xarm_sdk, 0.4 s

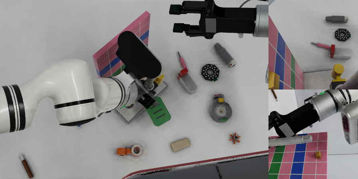R 428 -85 303, 33 91 -24, 14 21 97, 48. L 361 -14 129, 32 -39 -86, -84 -54 -6, 30. Camera 100 55 831, 35 -6 -93, -16 -99 0
right.set_servo_cartesian([428.3, -85.4, 302.5, 104.0, -3.3, 159.0])
right.set_gripper_position(662)
left.set_servo_cartesian([361.3, -14.0, 129.3, -176.1, -30.1, -59.0])
left.set_gripper_position(410)

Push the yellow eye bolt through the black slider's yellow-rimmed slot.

right.set_servo_cartesian([428.3, -85.5, 302.6, 104.0, -3.3, 158.9])
right.set_gripper_position(676)
left.set_servo_cartesian([361.5, -13.9, 122.9, -176.0, -30.1, -59.3])
left.set_gripper_position(0)
